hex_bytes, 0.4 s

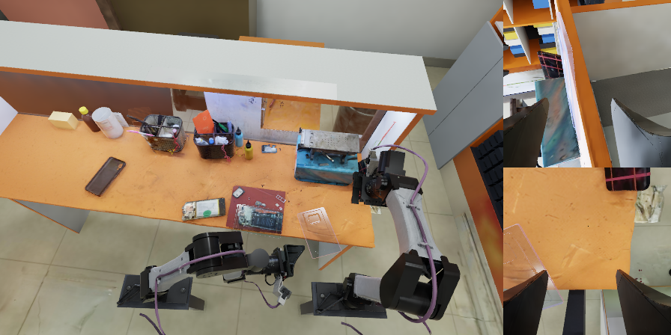R 369 823 354, 5 91 40, 99 0 -13, 65. L 159 951 214, 97 24 10, -24 97 -2, 60. Camera 955, -1 86 51, 100 1 0

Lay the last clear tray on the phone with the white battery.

80080080080080080043C77077D98780D8708114EE
